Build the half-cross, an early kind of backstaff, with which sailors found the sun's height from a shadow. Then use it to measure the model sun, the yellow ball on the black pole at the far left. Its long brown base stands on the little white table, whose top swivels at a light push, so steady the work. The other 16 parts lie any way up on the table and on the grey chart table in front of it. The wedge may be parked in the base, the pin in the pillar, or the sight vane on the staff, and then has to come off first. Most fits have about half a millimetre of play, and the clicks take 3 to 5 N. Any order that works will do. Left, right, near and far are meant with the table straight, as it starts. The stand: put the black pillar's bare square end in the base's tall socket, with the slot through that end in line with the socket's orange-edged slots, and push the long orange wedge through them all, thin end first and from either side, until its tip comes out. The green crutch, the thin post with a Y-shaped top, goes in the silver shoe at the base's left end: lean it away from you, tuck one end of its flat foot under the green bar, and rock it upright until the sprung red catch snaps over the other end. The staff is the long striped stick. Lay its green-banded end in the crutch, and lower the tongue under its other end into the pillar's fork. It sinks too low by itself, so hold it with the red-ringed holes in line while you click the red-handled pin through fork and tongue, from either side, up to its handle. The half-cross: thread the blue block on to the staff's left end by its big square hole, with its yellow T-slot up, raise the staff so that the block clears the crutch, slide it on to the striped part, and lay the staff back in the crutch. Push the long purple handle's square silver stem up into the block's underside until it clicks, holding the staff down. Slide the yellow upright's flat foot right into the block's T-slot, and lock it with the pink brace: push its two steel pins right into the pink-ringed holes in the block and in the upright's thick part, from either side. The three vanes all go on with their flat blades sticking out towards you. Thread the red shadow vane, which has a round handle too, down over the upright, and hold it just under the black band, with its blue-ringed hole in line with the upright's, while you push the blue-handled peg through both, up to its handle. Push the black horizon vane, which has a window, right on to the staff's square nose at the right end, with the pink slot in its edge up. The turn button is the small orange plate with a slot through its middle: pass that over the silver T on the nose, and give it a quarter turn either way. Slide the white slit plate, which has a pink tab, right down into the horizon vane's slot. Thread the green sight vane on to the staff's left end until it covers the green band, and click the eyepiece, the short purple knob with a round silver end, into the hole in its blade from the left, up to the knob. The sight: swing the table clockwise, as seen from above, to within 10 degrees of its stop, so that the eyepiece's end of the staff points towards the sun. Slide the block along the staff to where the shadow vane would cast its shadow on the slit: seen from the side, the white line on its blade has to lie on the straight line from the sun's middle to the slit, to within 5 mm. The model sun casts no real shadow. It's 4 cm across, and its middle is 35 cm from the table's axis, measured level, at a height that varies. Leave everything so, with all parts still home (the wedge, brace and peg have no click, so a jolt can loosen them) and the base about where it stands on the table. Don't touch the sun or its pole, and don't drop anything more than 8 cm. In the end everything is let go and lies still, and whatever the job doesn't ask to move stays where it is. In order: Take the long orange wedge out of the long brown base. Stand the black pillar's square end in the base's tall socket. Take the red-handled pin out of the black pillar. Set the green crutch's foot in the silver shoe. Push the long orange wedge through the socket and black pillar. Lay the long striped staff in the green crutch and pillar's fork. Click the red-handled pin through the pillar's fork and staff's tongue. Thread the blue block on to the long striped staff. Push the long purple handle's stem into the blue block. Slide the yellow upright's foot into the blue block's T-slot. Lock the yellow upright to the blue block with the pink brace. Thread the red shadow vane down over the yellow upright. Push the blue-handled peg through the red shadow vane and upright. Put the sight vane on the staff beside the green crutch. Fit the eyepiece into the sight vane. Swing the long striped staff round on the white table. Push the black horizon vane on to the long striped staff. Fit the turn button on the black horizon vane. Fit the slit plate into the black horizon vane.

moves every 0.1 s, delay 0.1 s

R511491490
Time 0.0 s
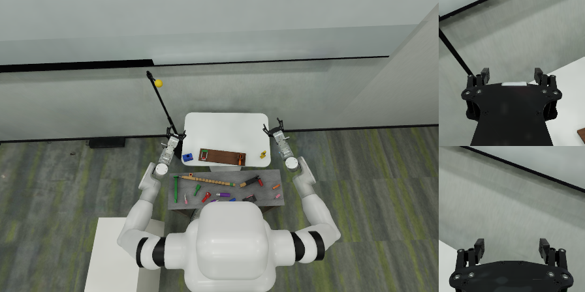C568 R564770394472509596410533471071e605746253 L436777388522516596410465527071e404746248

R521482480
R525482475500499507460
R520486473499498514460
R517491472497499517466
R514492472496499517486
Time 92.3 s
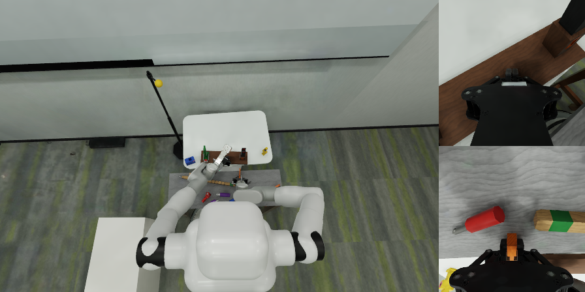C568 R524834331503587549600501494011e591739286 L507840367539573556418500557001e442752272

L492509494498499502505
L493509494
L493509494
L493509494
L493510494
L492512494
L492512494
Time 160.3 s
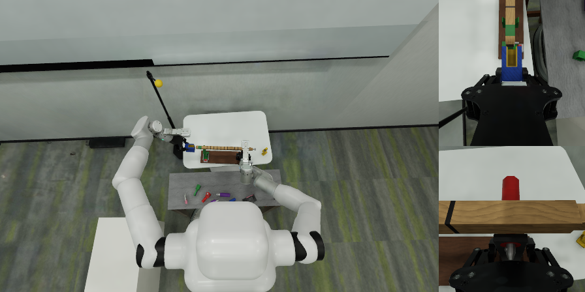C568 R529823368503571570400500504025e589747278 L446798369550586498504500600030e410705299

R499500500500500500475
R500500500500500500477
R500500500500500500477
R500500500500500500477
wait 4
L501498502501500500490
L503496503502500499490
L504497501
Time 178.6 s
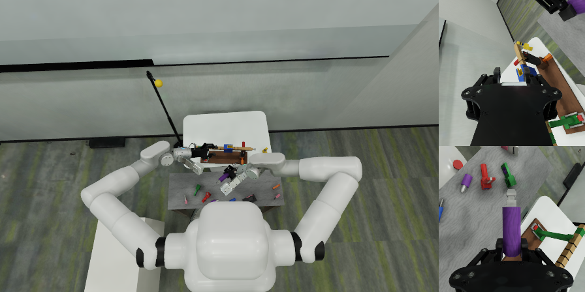C568 R503780325450585513562546437022e605686300 L489768351586543527523419554036e388699281

R499474518507491503490 L497493488509504495500
R498470519508488503490 L498490485512506493500
R499476518507492502490 L498495489508504495500
R498475517507491503490 L499494489509504495500
R497471516509486504490e506496494 L499490486513506493500
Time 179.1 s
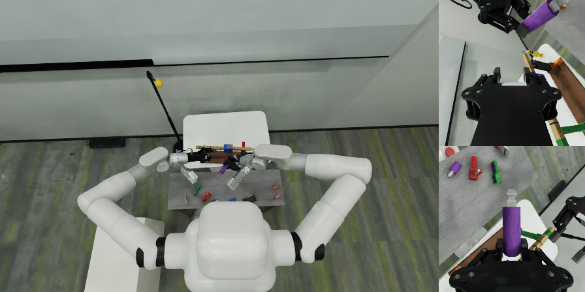C568 R502768332444582512570555455022e607680297 L488763345592530526520409536036e385701276

R498469521511485504490e506497494 L498491484514507493500
R498474517509486504490 L499492486513507493500
R499484511505492502490 L499496493507504496500
R499487510506492503490 L500497493508504496500
R499486509508488503490 L502493490512506494500
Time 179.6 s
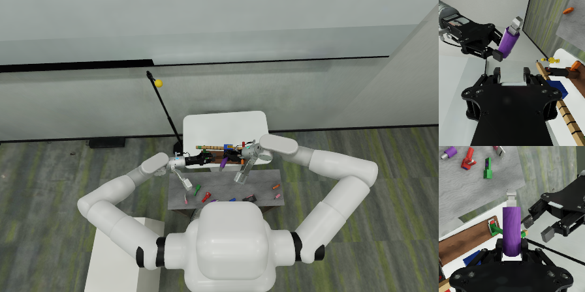C568 R501758338437577510574564480022e609679295 L488759339597515520513402513036e385704275

R500489508506492502490 L501497493508503496500
R499492506506491503490 L502497496509503495500
R498495503507488503490 L504495494511505494500
R500497503504492502490 L503498496508504496500
R499499501501497501490 L503498498507504496500
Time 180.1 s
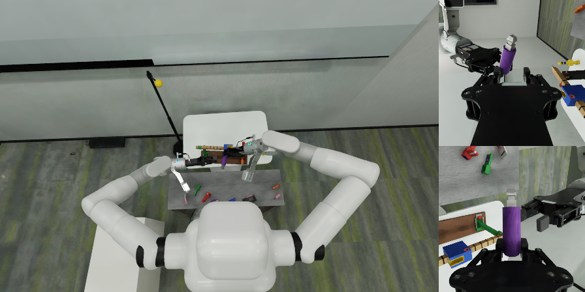C568 R502755341432573507574568501022e610678295 L490757336599504513505400495036e387707276

L504498497509504496500e506511503
L505499497510504496500e507512504
L505498499508504495500
L505499500507504496500
L502501501504502498500
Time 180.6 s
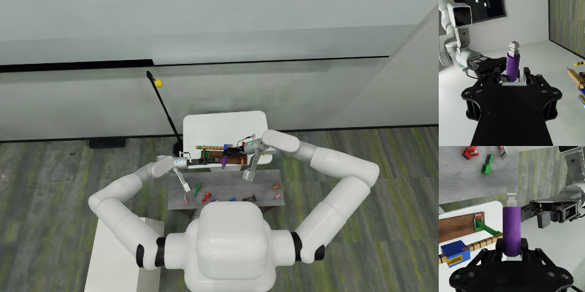C568 R501755341432573507573568501022e609679295 L493755334600495505496402479036e390711278

hold
hold
hold
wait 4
L506500500501500499500
L512500500
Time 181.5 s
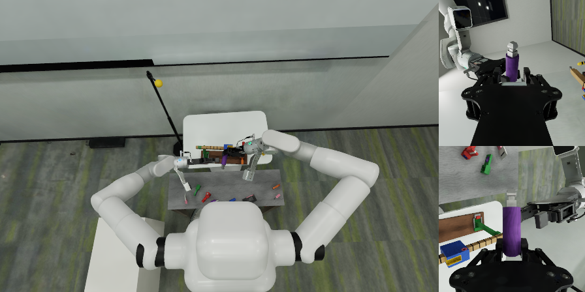C568 R501754341432573507573568501022e609679295 L494755335600494505495403477036e391712280

L513500499501500498500
L507500499
L506500499
L506500500
L508499500
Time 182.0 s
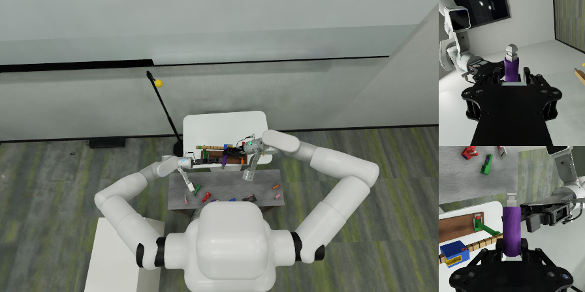C568 R501754341432573506573568501022e609679295 L498755335600492505493403476036e393714281

L506499499
L506499500
L507500500
L505500500
L502500500500500500464
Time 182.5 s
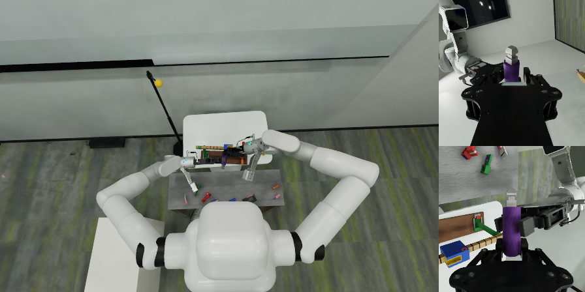C568 R501754341432573506573568501022e609679295 L501755335600492505493403476036e394714282

L501500500500500500464
L501500500500500500477
L500500499500500500480
L500500499500500500480
L500500500500500500480
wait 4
R500500500500500500514
R500500500500500500514
